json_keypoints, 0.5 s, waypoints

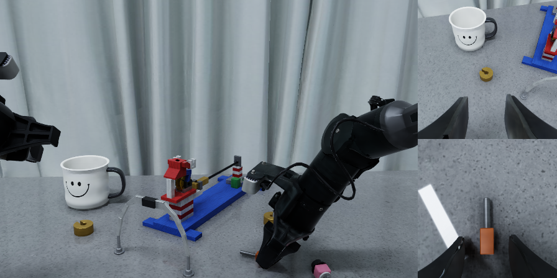R 327 -80 17, 23 44 -87, 88 -47 0, 37. L 280 259 199, 81 -15 -57, -19 -98 -1, 32. Camera -287 31 369, 96 -3 -27, -3 -100 0
{"right": {"points": [299.6, -132.7, 121.0, 302.4, -66.8, 16.8, 352.5, -93.2, 16.9]}, "left": {"points": [182.8, 277.2, 267.8, 274.9, 233.9, 199.0, 284.5, 284.8, 199.5]}}

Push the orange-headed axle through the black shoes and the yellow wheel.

{"right": {"points": [299.2, -133.1, 123.5, 318.0, -76.0, 19.1, 335.7, -85.3, 19.1]}, "left": {"points": [182.7, 277.1, 267.9, 274.8, 233.8, 199.1, 284.5, 284.6, 199.6]}}
